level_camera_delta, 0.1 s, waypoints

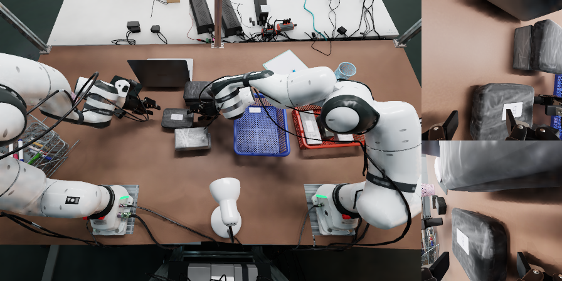R -119 884 442, -82 57 0, 57 82 -3, 89. L -315 851 461, 63 77 10, 76 -64 8, 66. Camera 933, -2 95 32, 100 2 0

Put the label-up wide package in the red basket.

R496508505503499499500 L486507489497507500458
